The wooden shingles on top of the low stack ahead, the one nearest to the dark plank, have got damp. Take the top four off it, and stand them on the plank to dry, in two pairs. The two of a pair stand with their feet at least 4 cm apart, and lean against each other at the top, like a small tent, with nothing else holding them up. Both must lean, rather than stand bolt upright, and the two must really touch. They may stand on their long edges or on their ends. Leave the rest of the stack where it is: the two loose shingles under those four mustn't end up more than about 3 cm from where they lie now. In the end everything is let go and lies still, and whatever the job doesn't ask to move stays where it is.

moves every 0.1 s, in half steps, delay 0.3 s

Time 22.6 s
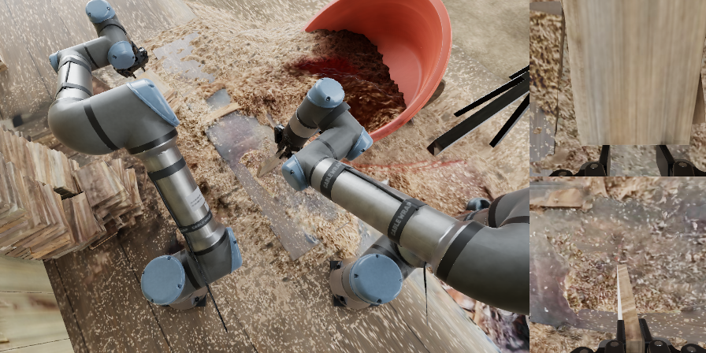C566 R510696358469595501556519419016 L368706458491598519429507430044

L532494467
L534494468
L534492466
L530492469
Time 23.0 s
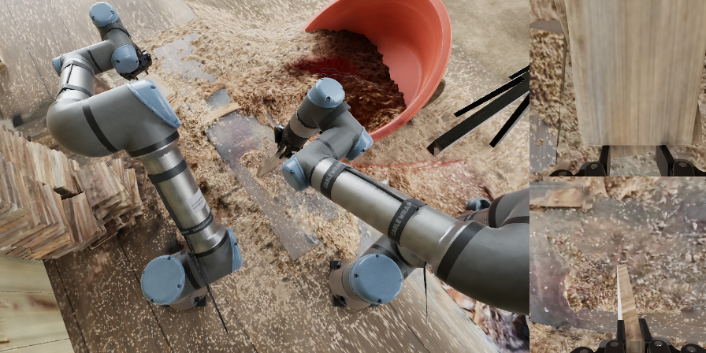C566 R510696358469595501556519419016 L372706454491598519429507430044

L521482478
L511470487
L503458494
L498458496
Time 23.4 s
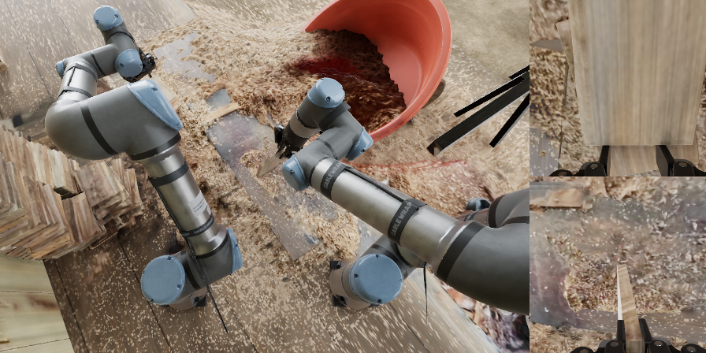C566 R510696358469595501556519419016 L376706450491598519429507430044

L503462488501510512500
L508468481502520522500
L508478479501522524500
L513484473501526530500
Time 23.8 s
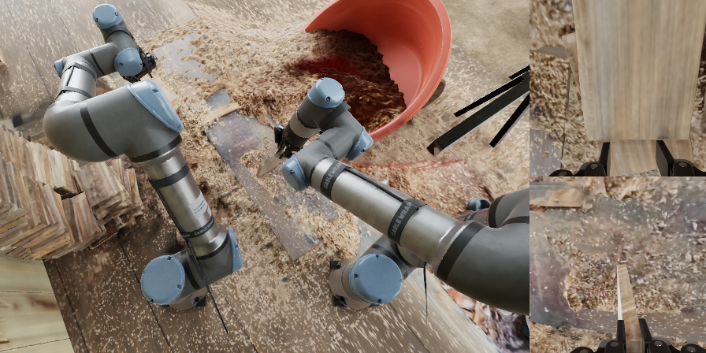C566 R510696358469595501556519419016 L377703449491598519429507430044

L515486470500530534500
L513488473499526530500
L515488470498528534500
L518488468498530536500
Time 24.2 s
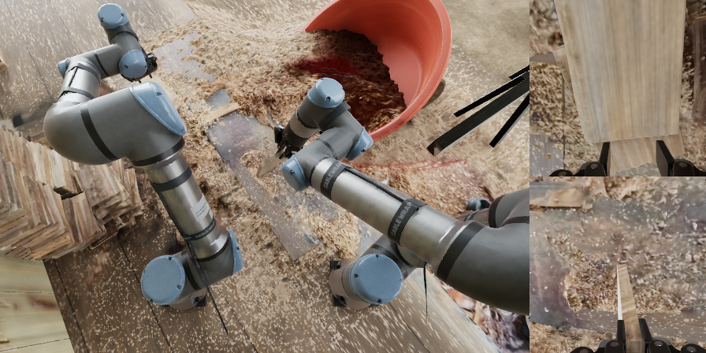C566 R510696358469595501556519419016 L378701447483596520423500436044

L515488472500526532500
L515488470500530534500
L518486468500532536500
L515488472501526530500
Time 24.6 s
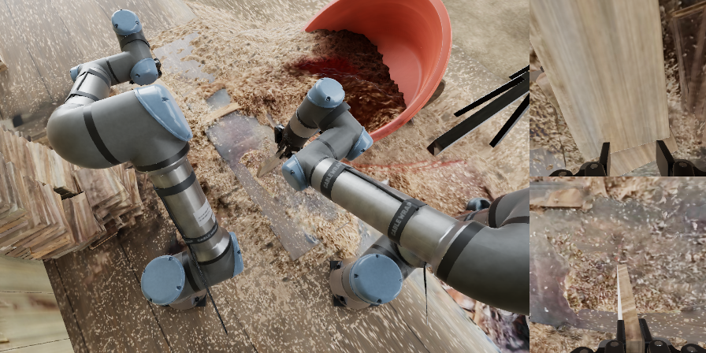C566 R510696358469595501556519419016 L380700443473594522417489445044

L515488470500528534500
L518488468500530536500
L515488472498526532500
L517488470498530534500
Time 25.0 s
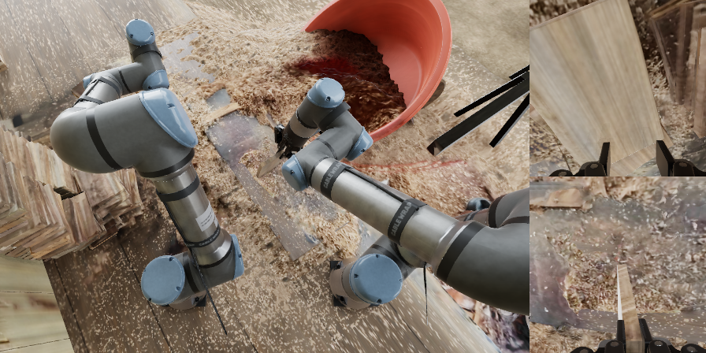C566 R510696358469595501556519419016 L382699439463589526413477456044

L518486468498532536500
L515488473499526530500
L515488470500530534500
L518488468500530536500
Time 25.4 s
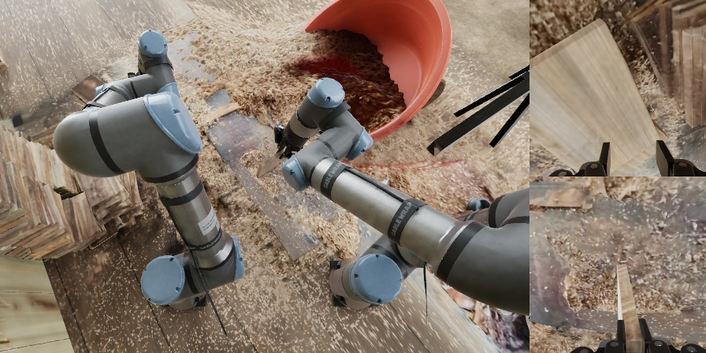C566 R510696358469595501556519419016 L384699436454584530413464466044

L515488472500526532500
L517488470500528534500
L518486468500530536500
L515488472499526530500
